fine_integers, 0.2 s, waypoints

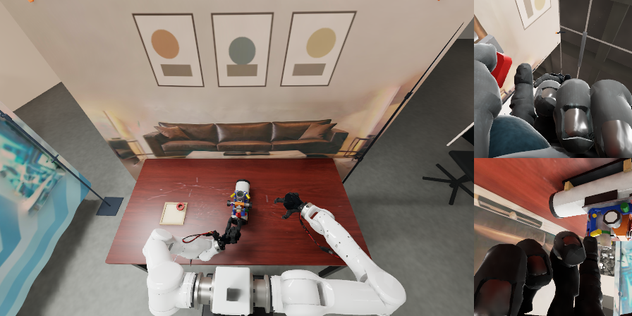R 411 -247 247, -13 41 -90, -94 -34 -2, 73, tips -77 -109 163, -51 -199 171, -30 -151 102, -14 -149 95, -2 -130 70. L 369 19 201, 89 -8 44, -24 -91 33, 27, tips -26 137 201, -10 163 189, -1 133 118, 2 131 100, 14 126 83. Camera -71 -30 1282, 63 4 -77, 4 -100 -2
41113,-24724,24674,-23225,16211,5062,7275,-7681,-10886,16320,-5114,-19882,17133,-3020,-15070,10181,-1381,-14914,9515,-246,-13009,6980,36880,1898,20132,14642,2179,23111,2671,-2566,13698,20068,-977,16303,18932,-89,13310,11778,229,13131,9973,1421,12591,8318

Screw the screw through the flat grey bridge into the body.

41124,-24729,24679,-23222,16215,5057,7502,-7676,-10889,16321,-5104,-19872,17132,-3022,-15070,10178,-1383,-14913,9513,-259,-13006,6954,36486,793,19884,15434,4154,22839,2525,-2569,13682,20075,-981,16309,18935,-90,13310,11776,218,13135,9958,1434,12584,8336
